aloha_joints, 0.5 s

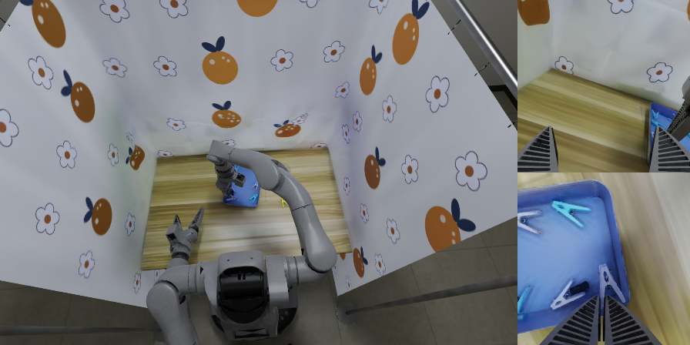R joints 34 13 -124 -55 -81 68 -28, 469 81 67, -7 3 -100, -92 39 7, 4. L joints 142 -16 -10 -167 -17 32 -12, 345 253 153, 92 -3 -40, 11 -95 31, 119. Camera -146 -44 1385, 48 -3 -88, -8 -100 -1
[2.477, -0.284, -0.174, -2.907, -0.295, 0.556, -0.212, 0.99, 0.590, 0.221, -2.170, -0.958, -1.411, 1.180, -0.485, 0.03]

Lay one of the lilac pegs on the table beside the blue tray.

[2.477, -0.284, -0.174, -2.907, -0.295, 0.556, -0.212, 0.99, 0.582, 0.229, -2.109, -0.933, -1.280, 1.207, -0.299, 0.00]
